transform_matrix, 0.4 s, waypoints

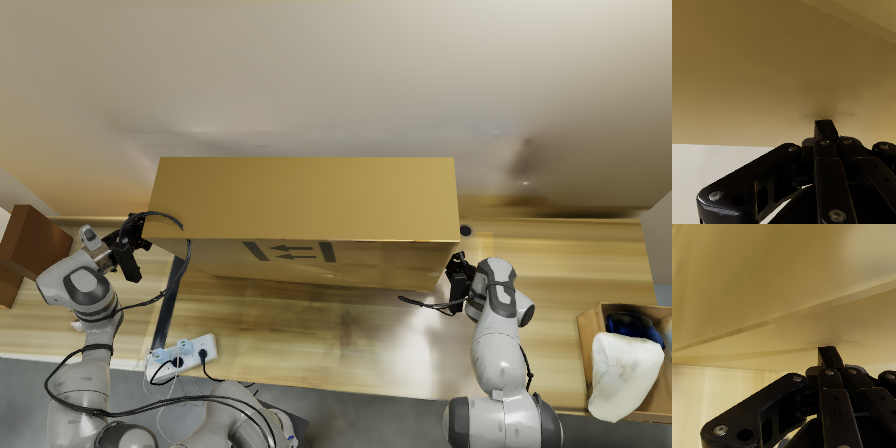R 665 -26 186, 45 74 -50, 57 19 80, 0. L 393 735 463, 90 -31 -31, -35 -8 -94, 0. Camera 22 -5 1626, 40 21 -89, 37 -93 -6
right matrix: -0.689 0.567 0.451 0.665 0.644 0.193 0.741 -0.026 0.333 0.801 -0.498 0.186; gripper: 0.000
left matrix: -0.262 -0.345 0.901 0.393 -0.949 -0.080 -0.306 0.735 0.177 -0.935 -0.307 0.463; gripper: 0.000

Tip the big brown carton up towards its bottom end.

right matrix: -0.709 0.569 0.416 0.643 0.609 0.199 0.768 0.015 0.354 0.798 -0.488 0.185
left matrix: -0.280 -0.349 0.894 0.381 -0.943 -0.077 -0.325 0.737 0.182 -0.934 -0.308 0.462
